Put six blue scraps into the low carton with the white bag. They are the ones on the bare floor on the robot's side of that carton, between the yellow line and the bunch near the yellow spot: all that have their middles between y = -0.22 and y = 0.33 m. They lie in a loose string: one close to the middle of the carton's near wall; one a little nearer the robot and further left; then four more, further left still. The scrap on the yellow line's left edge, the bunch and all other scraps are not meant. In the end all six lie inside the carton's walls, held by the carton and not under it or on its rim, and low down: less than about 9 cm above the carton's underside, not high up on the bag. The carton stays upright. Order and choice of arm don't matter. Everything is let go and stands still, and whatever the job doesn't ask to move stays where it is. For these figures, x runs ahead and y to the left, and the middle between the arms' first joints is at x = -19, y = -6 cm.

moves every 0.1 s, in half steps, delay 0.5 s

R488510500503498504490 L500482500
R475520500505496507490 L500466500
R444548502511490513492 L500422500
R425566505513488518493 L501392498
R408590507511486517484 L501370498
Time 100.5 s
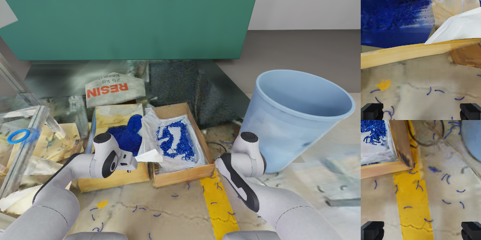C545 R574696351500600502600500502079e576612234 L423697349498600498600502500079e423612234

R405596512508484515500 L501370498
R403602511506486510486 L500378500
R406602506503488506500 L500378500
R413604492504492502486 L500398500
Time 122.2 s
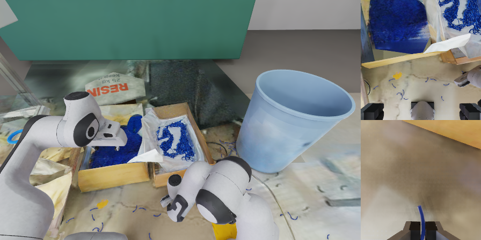C545 R496767336500600500585500553005e539621299 L422644349498600498600502500078e423612233

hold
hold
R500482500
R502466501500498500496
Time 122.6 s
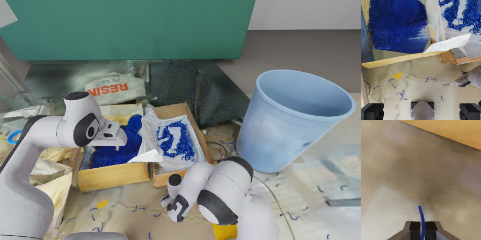C545 R496767335500600500585500553005e540620298 L422644349498600498600502500078e423612233

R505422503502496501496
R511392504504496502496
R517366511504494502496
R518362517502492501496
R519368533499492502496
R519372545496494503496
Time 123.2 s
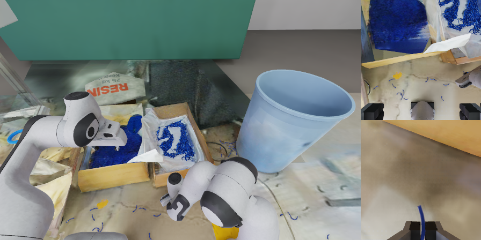C545 R496762336500600500584500554005e544617295 L422644349498600498600502500078e423612233

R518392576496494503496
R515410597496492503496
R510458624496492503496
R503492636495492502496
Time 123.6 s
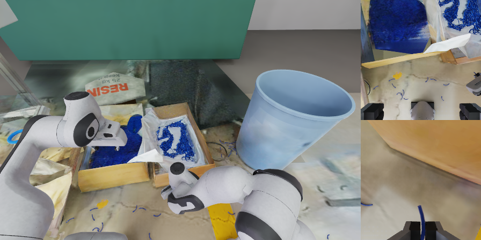C545 R499735340498600503582500558005e562607279 L422644349498600498600502500078e423612233

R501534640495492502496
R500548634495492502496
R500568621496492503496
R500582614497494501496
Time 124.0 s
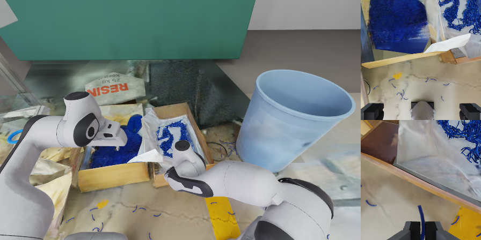C545 R503713356496600501579503562005e569606275 L422644349498600498600502500078e423612233

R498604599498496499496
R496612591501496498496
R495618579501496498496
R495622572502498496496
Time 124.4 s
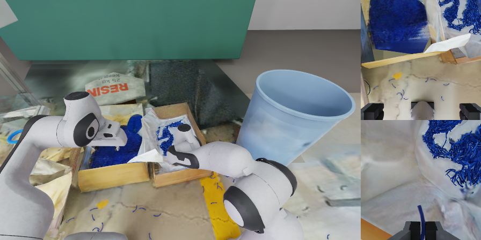C545 R504719384495600498575505566005e558612294 L422644349498600498600502500078e423612233

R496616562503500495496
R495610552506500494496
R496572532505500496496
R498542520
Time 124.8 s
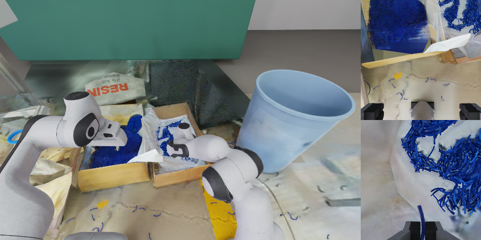C545 R505741404496600497572505569005e547626314 L422644349498600498600502500078e423612233

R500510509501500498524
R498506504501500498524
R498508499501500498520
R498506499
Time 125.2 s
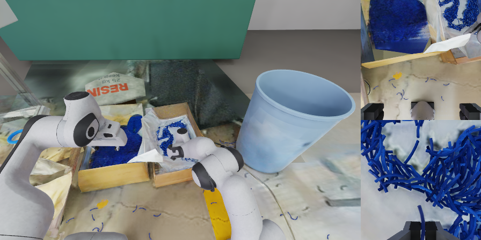C545 R505765415499600499572501569005e541643327 L422644349498600498600502500078e423612233

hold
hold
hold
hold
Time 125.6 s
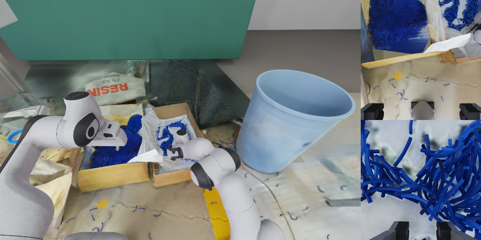C545 R505769417500600499572501569029e540647329 L422644349498600498600502500078e423612233

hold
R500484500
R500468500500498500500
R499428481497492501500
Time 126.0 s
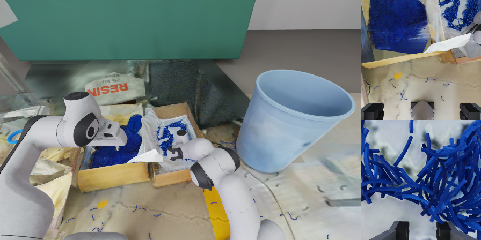C545 R505769417500600499572500569027e540648329 L422644349498600498600502500078e423612233

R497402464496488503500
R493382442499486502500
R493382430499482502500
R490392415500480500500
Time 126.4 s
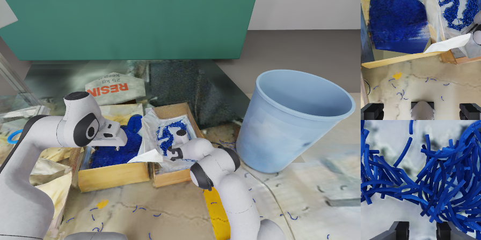C545 R505767417500600500572500569027e540646328 L422644349498600498600502500078e423612233

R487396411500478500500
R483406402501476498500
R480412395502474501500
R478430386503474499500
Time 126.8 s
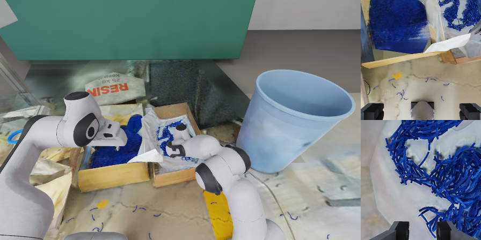C545 R503747410499600499565501576027e545632319 L422644349498600498600502500078e423612233

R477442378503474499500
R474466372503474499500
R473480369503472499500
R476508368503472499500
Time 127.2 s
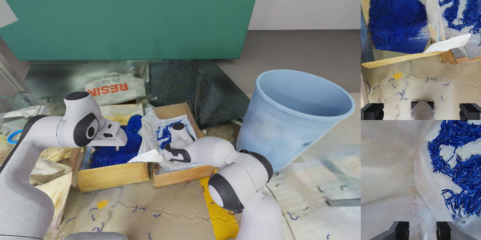C545 R499726391499600500552500586027e552617302 L422644349498600498600502500078e423612233

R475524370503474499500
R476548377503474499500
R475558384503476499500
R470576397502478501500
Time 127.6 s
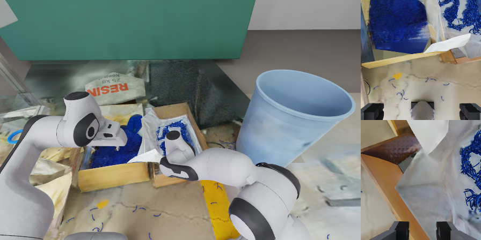C545 R493715366500600502533498594027e561608284 L422644349498600498600502500078e423612233

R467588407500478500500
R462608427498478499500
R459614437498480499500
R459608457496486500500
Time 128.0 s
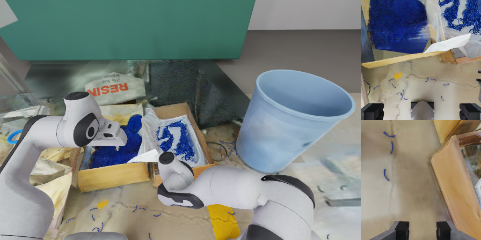C545 R488721339500600503513497599027e564606275 L422644349498600498600502500078e423612233

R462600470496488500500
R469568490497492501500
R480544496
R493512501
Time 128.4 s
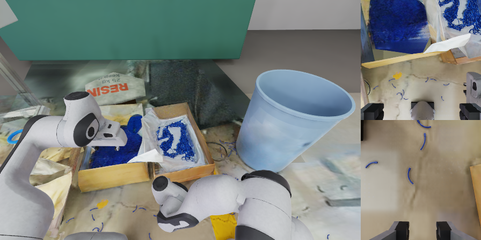C545 R481741320500600503496497600027e554609279 L422644349498600498600502500078e423612233

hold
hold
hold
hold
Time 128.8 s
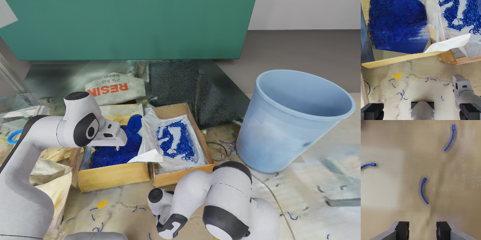C545 R474760314500600500489500599027e539617291 L422644349498600498600502500078e423612233

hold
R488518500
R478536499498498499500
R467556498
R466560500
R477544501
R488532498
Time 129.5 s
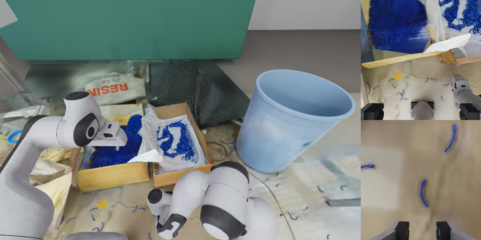C545 R474761314500600500489500599027e537619292 L422644349498600498600502500078e423612233

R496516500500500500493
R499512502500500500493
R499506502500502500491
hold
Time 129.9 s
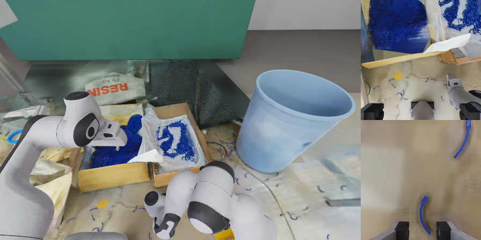C545 R468771313500600499488501599027e529626296 L422644349498600498600502500078e423612233

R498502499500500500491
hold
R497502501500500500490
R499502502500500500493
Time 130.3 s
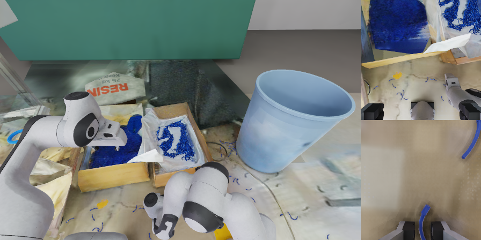C545 R467774313500600499488501599017e526629297 L422644349498600498600502500078e423612233

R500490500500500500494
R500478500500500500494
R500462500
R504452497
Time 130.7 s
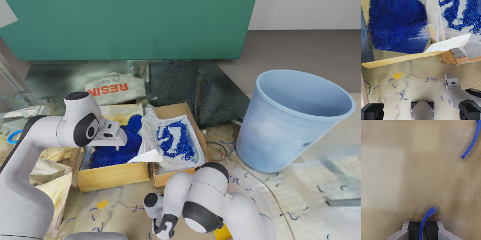C545 R467774313500600499489501599007e526629297 L422644349498600498600502500078e423612233

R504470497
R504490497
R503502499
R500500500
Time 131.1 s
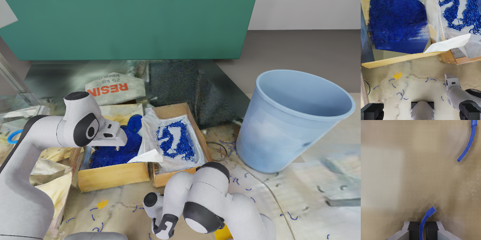C545 R467772313500600500489500599007e527628296 L422644349498600498600502500078e423612233

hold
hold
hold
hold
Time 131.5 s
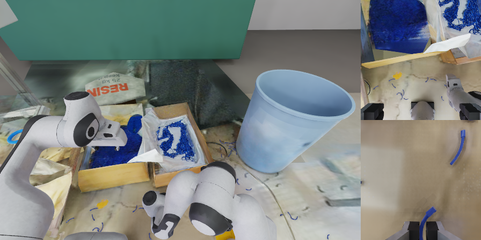C545 R467767313501600500489500599007e530624295 L422644349498600498600502500078e423612233

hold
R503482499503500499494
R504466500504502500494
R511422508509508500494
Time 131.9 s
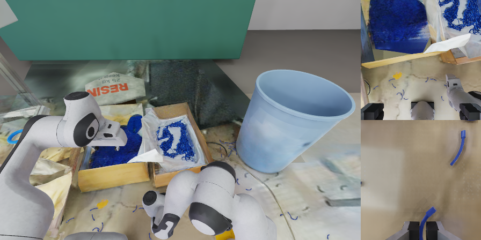C545 R467767313500600499489501599007e531624294 L422644349498600498600502500078e423612233

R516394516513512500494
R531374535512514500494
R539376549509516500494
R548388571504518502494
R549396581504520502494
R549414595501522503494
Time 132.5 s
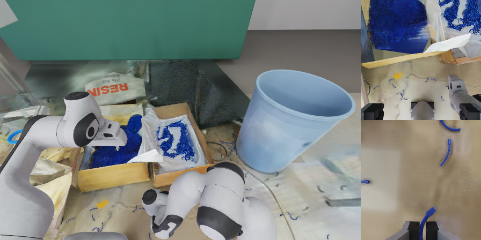C545 R468757315500600504492496600007e537619290 L422644349498600498600502500078e423612233

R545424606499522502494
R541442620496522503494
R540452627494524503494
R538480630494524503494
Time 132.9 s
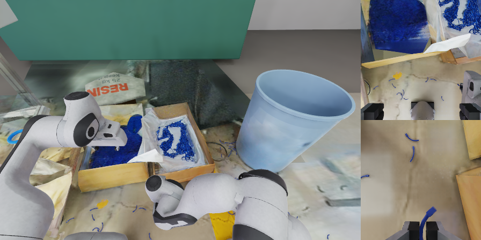C545 R476731327500600510506490599007e556608278 L422644349498600498600502500078e423612233

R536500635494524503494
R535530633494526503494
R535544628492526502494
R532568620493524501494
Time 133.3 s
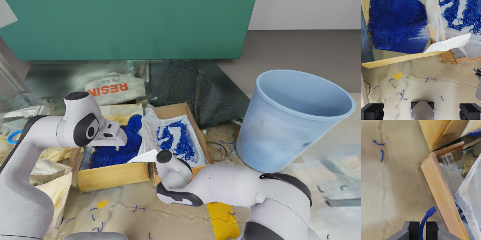C545 R487716350499600509523492597007e563607277 L422644349498600498600502500078e423612233

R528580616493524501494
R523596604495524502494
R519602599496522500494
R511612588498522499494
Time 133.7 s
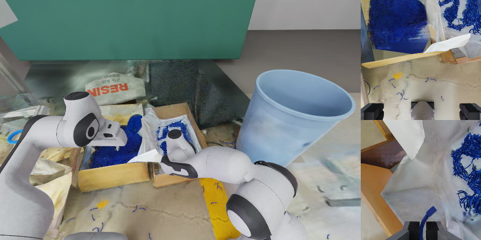C545 R496717377497600504542497591007e558611290 L422644349498600498600502500078e423612233

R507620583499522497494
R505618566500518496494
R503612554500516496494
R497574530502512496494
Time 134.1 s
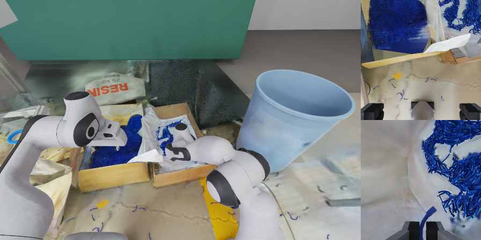C545 R503735399497600500558502582007e550622309 L422644349498600498600502500078e423612233

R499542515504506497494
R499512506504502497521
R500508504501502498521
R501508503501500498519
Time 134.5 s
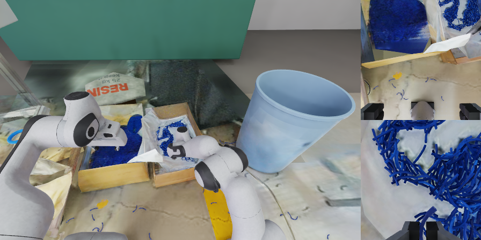C545 R505760414499600498569502572007e543639325 L422644349498600498600502500078e423612233

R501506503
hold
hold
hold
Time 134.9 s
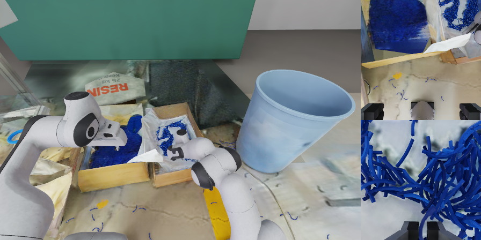C545 R505768417500600499572501569018e541647329 L422644349498600498600502500078e423612233

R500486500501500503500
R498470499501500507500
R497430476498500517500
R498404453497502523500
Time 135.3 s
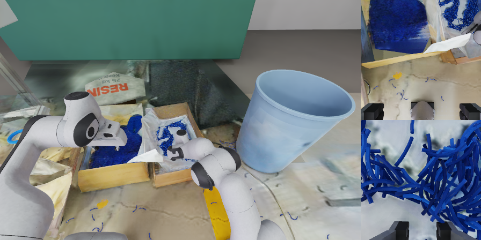C545 R505769417500600499572501569028e541647330 L422644349498600498600502500078e423612233

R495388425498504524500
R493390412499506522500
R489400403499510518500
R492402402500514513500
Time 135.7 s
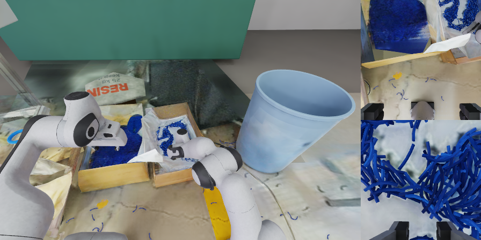C545 R504764417496600500572503569028e543643328 L422644349498600498600502500078e423612233

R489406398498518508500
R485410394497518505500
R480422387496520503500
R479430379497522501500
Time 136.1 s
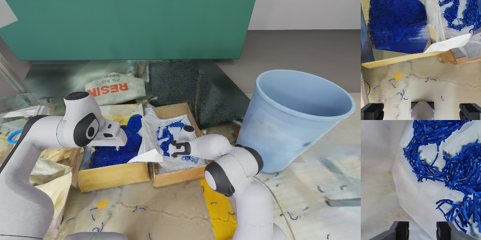C545 R502741402480598499573516566028e553625315 L422644349498600498600502500078e423612233

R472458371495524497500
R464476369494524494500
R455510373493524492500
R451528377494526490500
